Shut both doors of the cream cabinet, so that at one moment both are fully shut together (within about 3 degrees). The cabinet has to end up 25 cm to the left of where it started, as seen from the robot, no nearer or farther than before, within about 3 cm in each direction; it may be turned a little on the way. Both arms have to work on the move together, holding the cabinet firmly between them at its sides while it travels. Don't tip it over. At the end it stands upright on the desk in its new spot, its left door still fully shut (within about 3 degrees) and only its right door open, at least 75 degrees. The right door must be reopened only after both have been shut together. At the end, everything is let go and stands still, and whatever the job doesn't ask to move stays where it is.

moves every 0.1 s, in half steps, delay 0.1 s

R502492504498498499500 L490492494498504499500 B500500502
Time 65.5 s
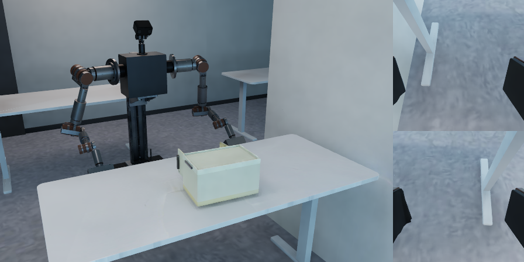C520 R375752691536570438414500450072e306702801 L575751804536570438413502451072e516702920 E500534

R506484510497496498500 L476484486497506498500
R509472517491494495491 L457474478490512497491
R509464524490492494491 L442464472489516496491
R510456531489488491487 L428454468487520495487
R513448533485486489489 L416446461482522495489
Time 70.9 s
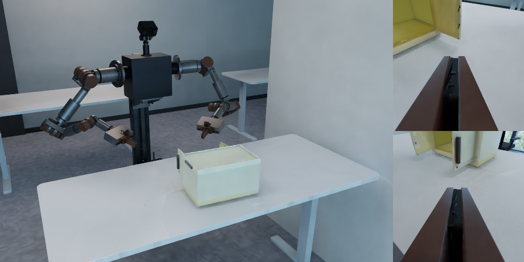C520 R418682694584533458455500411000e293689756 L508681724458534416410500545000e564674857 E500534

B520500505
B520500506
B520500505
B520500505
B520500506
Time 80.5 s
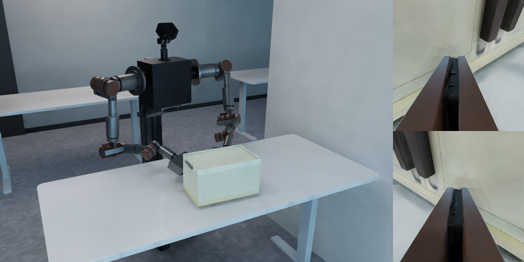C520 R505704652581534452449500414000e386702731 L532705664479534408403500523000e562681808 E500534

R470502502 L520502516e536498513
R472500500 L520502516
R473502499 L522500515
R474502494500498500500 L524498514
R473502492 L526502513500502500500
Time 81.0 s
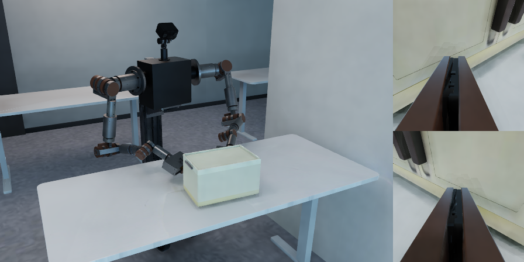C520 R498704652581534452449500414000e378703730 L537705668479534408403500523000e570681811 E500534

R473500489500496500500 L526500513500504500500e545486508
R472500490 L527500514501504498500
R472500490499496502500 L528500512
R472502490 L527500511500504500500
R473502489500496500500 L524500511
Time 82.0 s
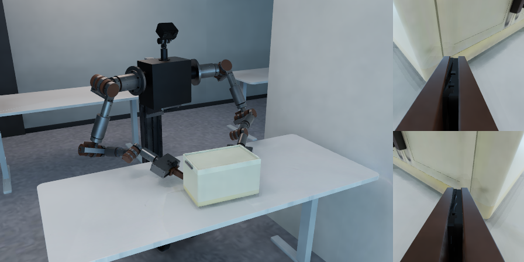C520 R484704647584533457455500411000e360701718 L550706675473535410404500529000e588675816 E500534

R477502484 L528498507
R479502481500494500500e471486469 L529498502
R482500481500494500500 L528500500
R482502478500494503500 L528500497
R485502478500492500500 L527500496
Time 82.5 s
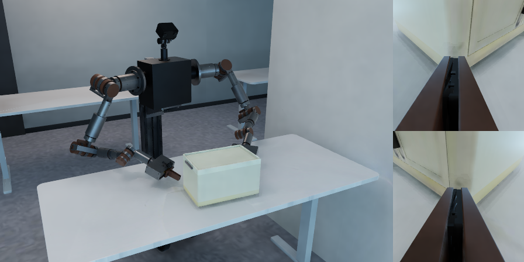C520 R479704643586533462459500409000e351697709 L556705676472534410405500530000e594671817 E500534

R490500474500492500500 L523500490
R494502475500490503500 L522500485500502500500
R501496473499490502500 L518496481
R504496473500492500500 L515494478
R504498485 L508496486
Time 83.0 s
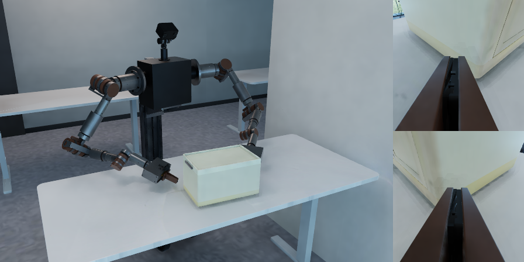C520 R477704636589534469467500406000e345691697 L562705672471534411405500531000e597664813 E500534

R506494489 L504494488
R508492486 L502492484
R510490485 L502490484
R509492489 L503490487
R509492489 L503492487
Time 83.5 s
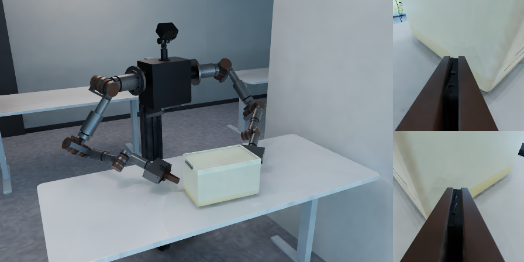C520 R479702632589533470468500405000e347690692 L563703669471534411405500531000e597660809 E500534

R509492489 L502492488
R507492491 L502492488
R506492492 L500494490
R505494494 L500494490
R505494494 L502494491
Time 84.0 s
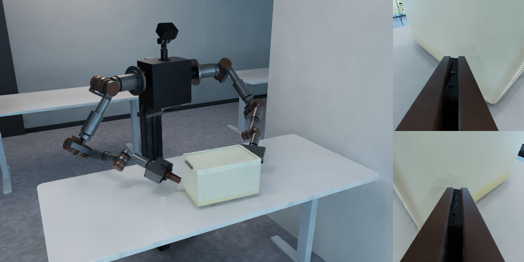C520 R481700630589533470468500405000e349689690 L564701666471534411405500531000e597657806 E500534

R505496494 L501494493
R505496494 L501496493
R504496495 L499496494
R502496497 L501498496
R502498497 L501498496
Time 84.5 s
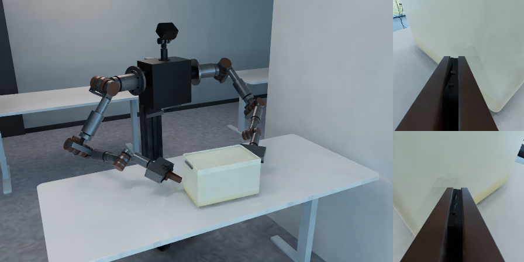C520 R482699628589533470468500405000e351689689 L564700664471534411405500531000e596655804 E500534

R502498497 L501496496
R502496497 L500496497
R502496497 L501496496
R504498495 L501498496
R504498495 L501496496
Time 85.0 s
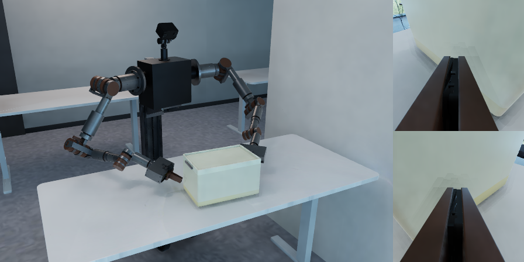C520 R482699628589533470468500405000e352689689 L564700663471534411405500531000e596654803 E500534

R502496497 L501496496
R502496497 L501498496
R502498497 L501498496
R502498497 L501498496
R502498497 L498496496
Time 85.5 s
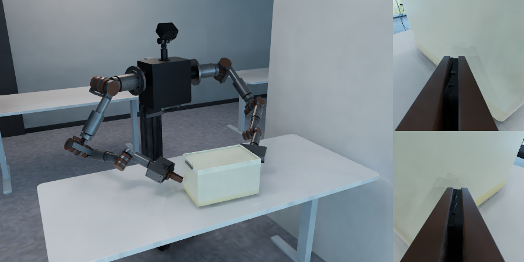C520 R483698627589533470468500405000e352689688 L565699662471534410405500530000e596653802 E500534

L500498497
hold
hold
hold
hold
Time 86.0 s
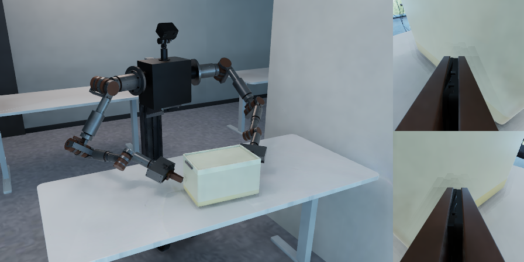C520 R483698626589533470468500405000e353689687 L564699661471534410405500530000e595653801 E500534

R506500499 L498500496
R512500497 L495500491
R517500495 L493500487
R517500495 L494500485
R517500498 L492502488
R516500502 L489502491
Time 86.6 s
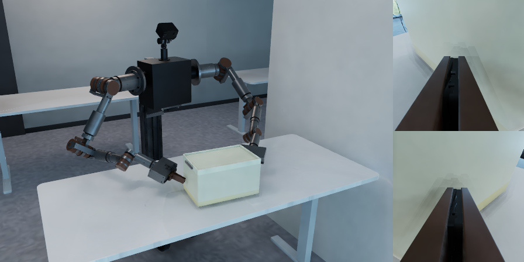C520 R486698625589534469467500405000e356689687 L563699659471534410405499530000e593652799 E500534

R516500505500498500500 L498500499500498500500
R519500508 L509498507
R524500511500496500500 L514498514
R526500513 L518500516500498500500
R526500513 L519500515
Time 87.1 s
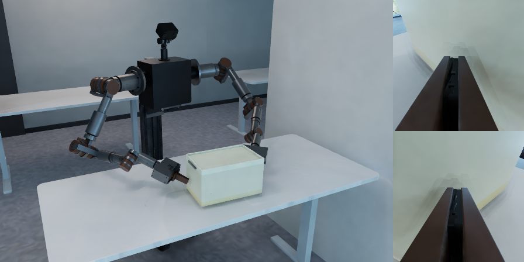C520 R491699625589534470468500405000e360689686 L567699660474535410404500528000e594653800 E500534

R527498514498496499500 L517498514498498499500
R527498514 L519500515
R527500511 L518500516499498502500
R527500514500496500500 L518500516
R527498514 L518500516500498500500
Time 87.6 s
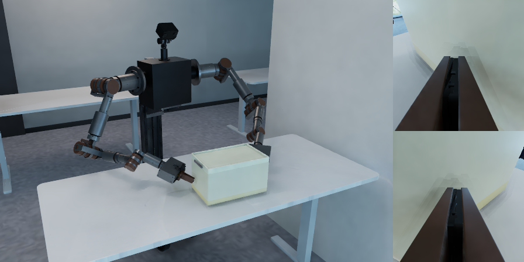C520 R497699628590533471470499405000e366690687 L573699664476534409403500525000e598655805 E500534

R526498513 L518498516
R526498516500496500500 L516498518
R526498516 L518500516500498500500
R527498514 L518500516
R527498514500496500500 L518500516500498500500
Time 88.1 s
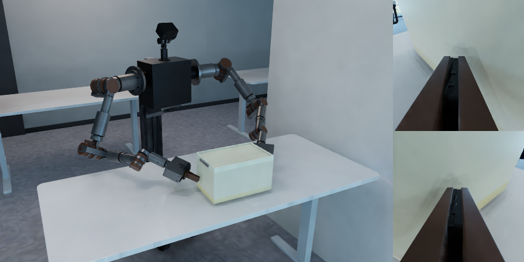C520 R503699631590534473472499404000e371691687 L578699668478535409403500523000e602656810 E500534

R527498514 L518500516
R527498514 L518498516500498500500
R527498514500496500500 L518500516
R527498514 L518500516497498500500
R527498514 L518498516
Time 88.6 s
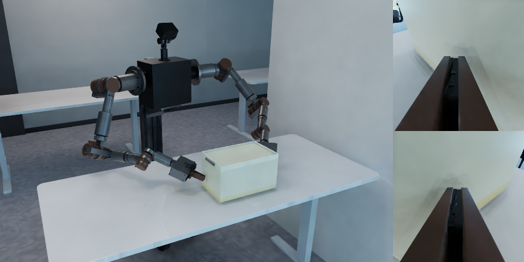C520 R510699634591534476474499403000e377691687 L584700673480535408402500521000e606657815 E500534

R527498514501496498500 L518500516500498500500
R527498514 L518500516
R527498514 L518500516500498500500
R529498515500496500500 L518500516
R529498515 L518500516
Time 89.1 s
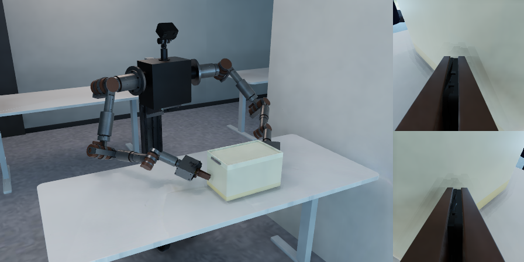C520 R517699636591534478476500403000e382691688 L590700677482535408402500519000e608658821 E500534

R527498514500496500500 L518498516500498500500
R526498516 L518498516
R527498514498496499500 L516500515500498500500
R527498514 L518500516
R526498516 L518498516500498500500
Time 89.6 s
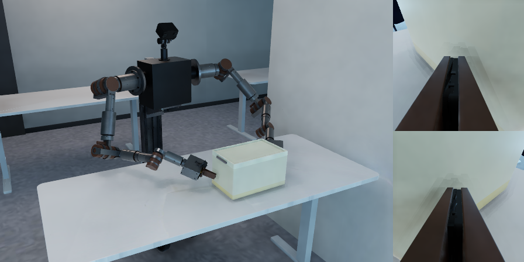C520 R523699639592534480479499402000e388690688 L595700681485535408401500517000e611658825 E500534

R528498517500496500500 L518500516
R529498515 L516500515498498499500
R527498514 L518500516
R526496516500496500500 L516500518499498502500
R528498517 L518498516
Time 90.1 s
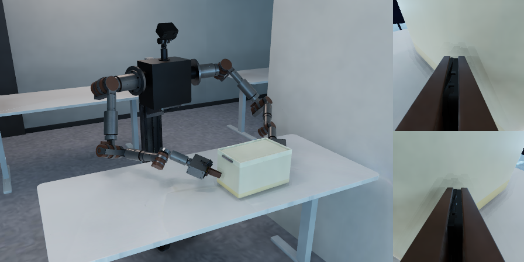C520 R530699642592534482481499402000e394689689 L601700686487535407401500514000e613659830 E500534

R527498514500496500500 L516498515
R527496514 L518500516500498500500
R527496514500496500500 L518500516
R526498516 L516498515500498500500
R527498514500496500500 L517500514
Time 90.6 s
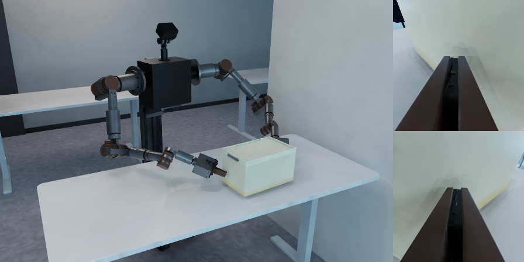C520 R536699645593534484483500401000e399688689 L607700690489535407401500512000e616659835 E500534

R529498515 L516500515498498499500
R528496517 L518500516
R524498514498496499500 L516500515500498500500
R523498513 L514498514
R506498505 L511498512
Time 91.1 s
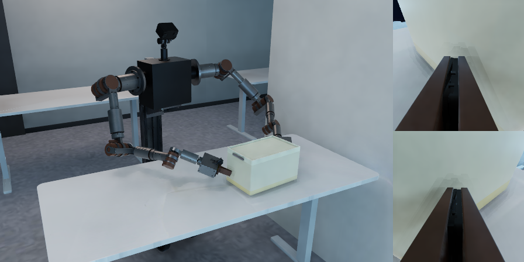C520 R543699647593534486486499401000e404686690 L612700694491535407400500510000e617659839 E500534

R490498497 L513498510
R488498496 L509500507
R484488498 L507490513
R479478504 L504478521
R476476504 L506474525
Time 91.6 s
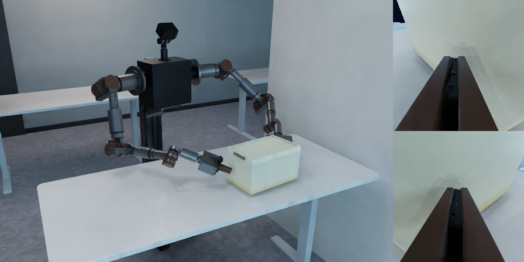C520 R542697650594533489488500401000e403686689 L612698697490534406401500511000e619657842 E500534

R476476504 L506476525
R486486502 L503486515
R498496499 L502498501
R504502498 L501502496
L499502494
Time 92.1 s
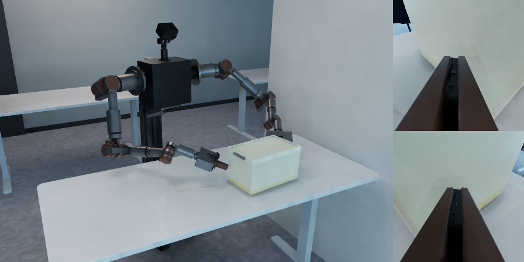C520 R538693650593534488488500401000e400687689 L613694701490534407401500511000e622655846 E500534

L500500500
L500500500
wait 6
R495500509500508500500 L502500501
R488502518500514500500 L505500504
R487502526500516500500 L506500505500498500500
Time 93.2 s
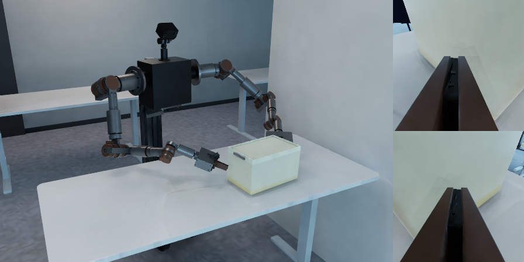C520 R537693651593534484484499401000e400688691 L613694701490534406401500511000e621655846 E500534

R487502526500518500500 L506500505
R487500526500518500500 L506500505500496500500
R487502526501518498500 L506500505
R489502527501518498500 L506500505
R490502528502516501500 L506500505500498500500
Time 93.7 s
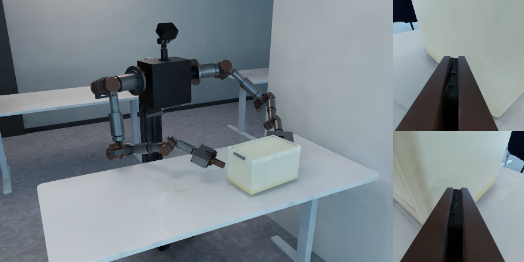C520 R534693657589533469468499405000e402695709 L615695702492534406400500509000e621656847 E500534

R498500529503516500500 L506498505
R502500530501516498500 L505500507500496500500
R505502529500516500500 L506500505500496500514
R508500529501514498500 L505500504500498500505
R510500529501514498514e520490555 L506498505
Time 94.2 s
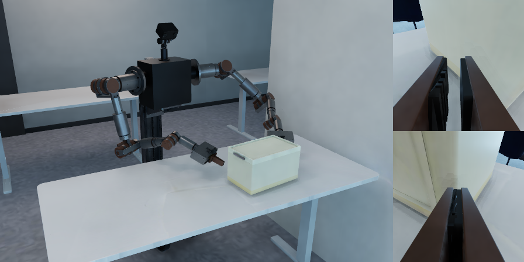C520 R534694664584533456454499411000e408696730 L617694703494534406400500506007e620657849 E500534

R512502527501514498506e519490546 L506500505500498500500
R516498525500510500500 L506500505500496500506
R520500523500510500500 L505500507500498500506
R521500522500510497505 L503500505500498500506
R520500523500510497506e515488522 L506500505500498500505
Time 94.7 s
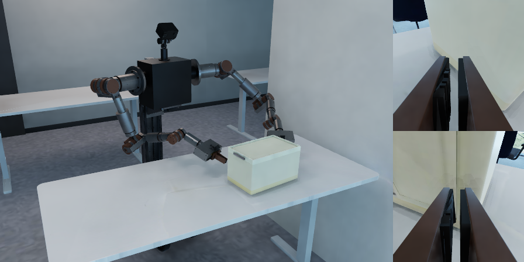C520 R538693670578532447444499417005e415692744 L618694704496534406400500504006e620658850 E500534

R519500521500510497506e514490514 L506500505500498500505
R521498519498508499500 L506500505
R521498522500510497505 L506498505500498500505
R521498522500510497500 L506498505500496500505
R519494521498508499500e510494487 L505494504500498500506
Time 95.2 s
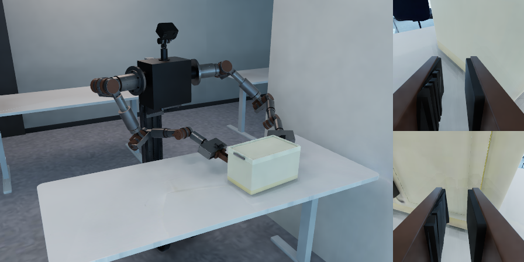C520 R542693674573530439436500423015e420688752 L619694706498534406400501502016e620659852 E500534

R519488518498508499500e510498477 L505492504499498502500
R523482516496510499505 L506486505500498500507
R526480518496510499505 L506482505500498500506
R538470525497514498500e538480459 L509472507500496500519
R550460530495518496500e556468440 L513464510500494500517
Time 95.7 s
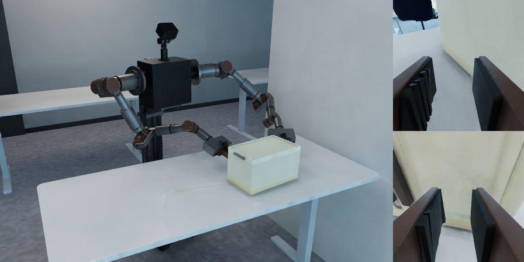C520 R548691679567529431428500430020e426684748 L621692707500534406400500500033e621658854 E500534

R561444533492518497500 L514458511500494500524
R562444534492520497500 L513456513500496500519
R553450527494516495500e586410420 L511464509500496500515
R543454516492510497500 L509474507500496500510
R524470509494506498500 L505486504
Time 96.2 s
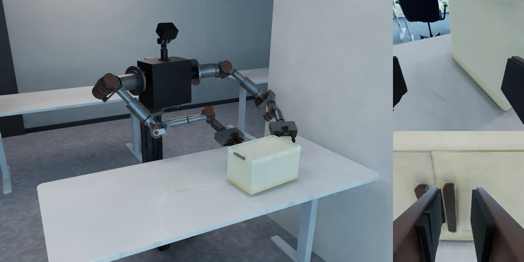C520 R561682688555526420418501443020e444669732 L624682710504535406400500495071e623654856 E500534

R508482499 L502496501
R503492500
hold
hold
R501508498
R504516495
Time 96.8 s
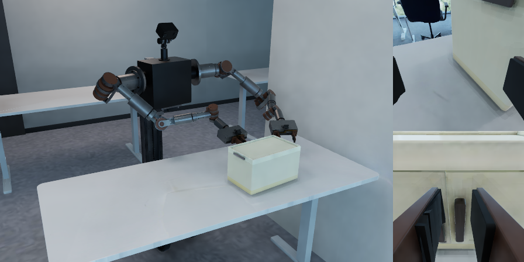C520 R563679688554523419417500445020e449662727 L624681711505535406400500495072e624654857 E500534

R503520493
R503520493
R503520493
R505518491
R507516488e518468481
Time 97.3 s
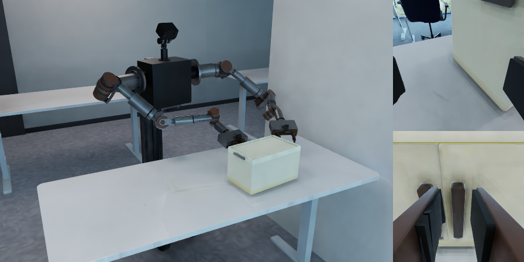C520 R564685686554524419417500445020e450660726 L624681711505535406400500495072e624654857 E500534

R508512486e520462478
R511502483
R511504486
R507502491500502500481e507506495
R502502497500502500481
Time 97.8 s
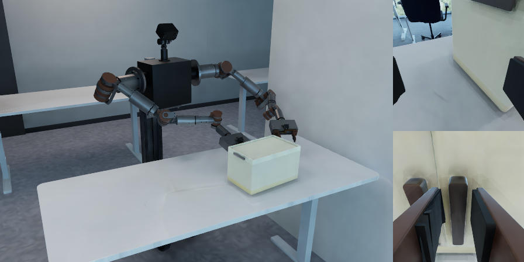C520 R566688683554523419417500445016e454655722 L624680710505534406400500494072e624654857 E500534

R500500500500500500488
R502500501500500500488 L500496500
R500500500500500500488 L500496500
R492502507501492498490
R486502514501482498490
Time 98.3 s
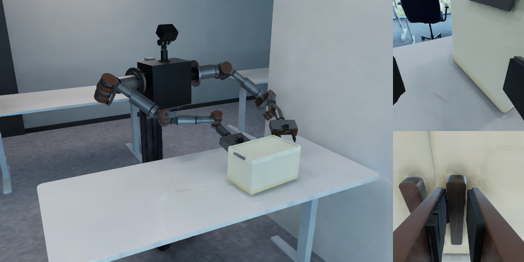C520 R566688684555524420417499444013e453656720 L624680710505534406400500495072e624654857 E500534

R480504512500476500490
R479506514501474498490
R478504511501474498490
R476504511500476500490
R476502511500476500490
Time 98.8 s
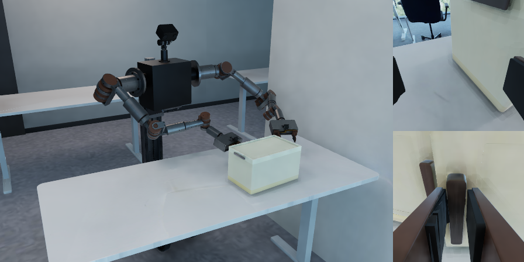C520 R562688689571524434432499426013e440668703 L624680711505534406400500495072e624654857 E500534

R476504511500474500490
R475502508501474498490
R474502507500474500490
R473502504500476500490e447506445
R473502504500476500490e447502448
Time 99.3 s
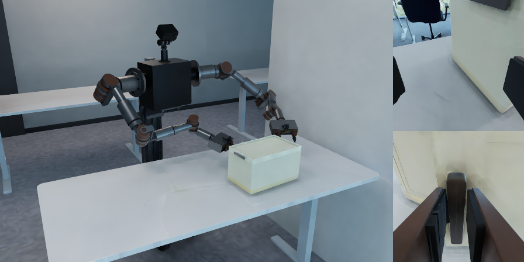C520 R556689692585524454452499412013e427670686 L624680711505534406400500495072e624654857 E500534

R472504503502474501490
R473502502500474500490
R473500499500476500490
R472502500500476500490
R471502498500476500490
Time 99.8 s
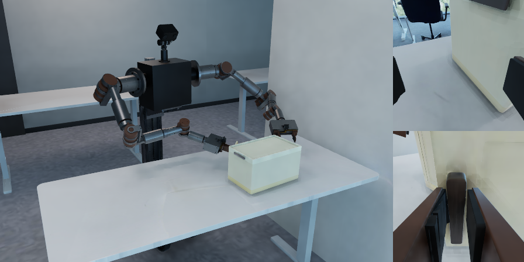C520 R549689694594524476475499403013e414666671 L624680711505534406400500495072e624654857 E500534

R473502496500476500490
R472500493500474500490
R472502493500474500490
R473500489500476500490
R473500489500476503490
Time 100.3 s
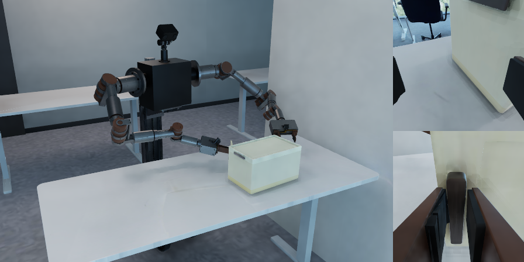C520 R542689694597523500500499400013e404656658 L624680711505534406400500495072e624654857 E500534

R473500489500476503490
R474500487500476500490e478450470
R476502486498476499490e484452475
R476500486500476500490
R477500484499474502490
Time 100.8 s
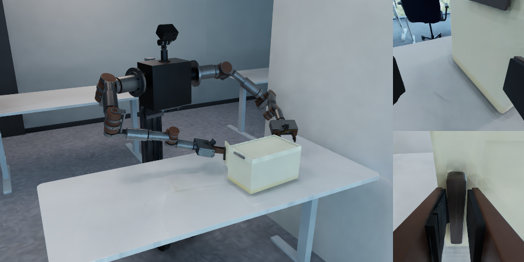C520 R535688693594523523524499403013e399643650 L624680711505534406400500495072e624654857 E500534

R477500484499474502490
R480498484500476500490
R481498482500478500490
R489502488499490502516e508474496
R499500494500500500516e508482499
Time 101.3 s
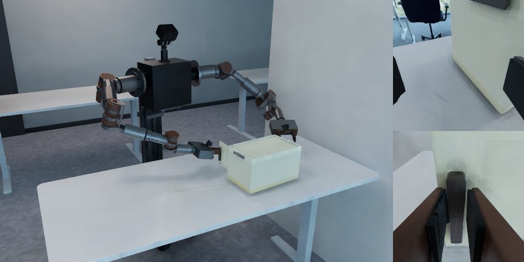C520 R529688690587524543544500410017e398633647 L624680710505534406400500495072e624654857 E500534

R501500498498500499508
hold
hold
hold
R489492494500500500508
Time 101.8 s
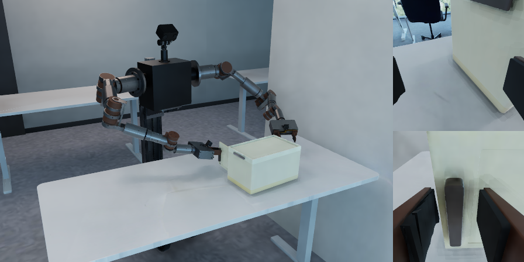C520 R529688689587524543544499410029e398631647 L624680710505534406400500495072e624654857 E500534

R478486490500500500508
R464474481500500500522
R455468477500500500520
R459470475500500500521
R465476480500500500516
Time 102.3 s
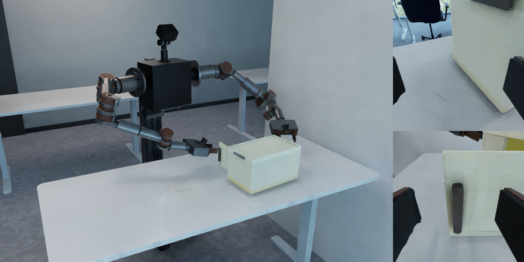C520 R522682686587524543545499411062e392626644 L625680711505534406400500495072e624654857 E500534

R482486488
R495496496
R500502500
hold
hold
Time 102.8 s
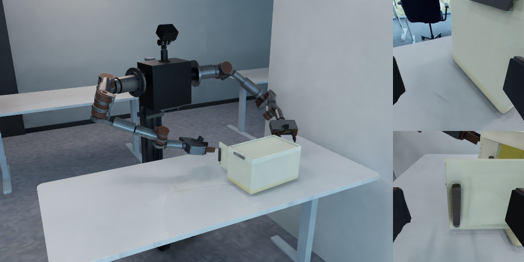C520 R518679683587524543544499410072e388623643 L624680710505534406400500495072e624654857 E500534

hold
hold
hold
hold
hold
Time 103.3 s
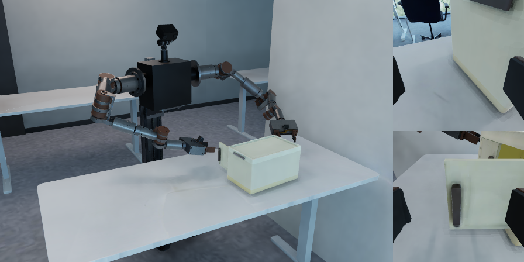C520 R518679683587524543544499410072e388623643 L624680710505534406400500495072e624654857 E500534

hold
hold
hold
hold
hold
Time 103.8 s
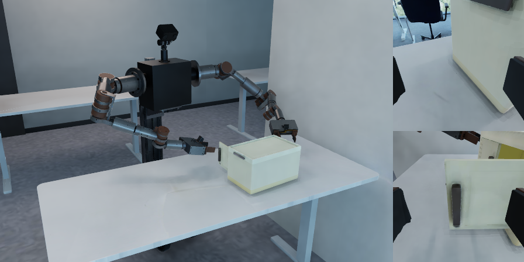C520 R518679683587524543544499410072e388623643 L624680710505534406400500495072e624654857 E500534

done
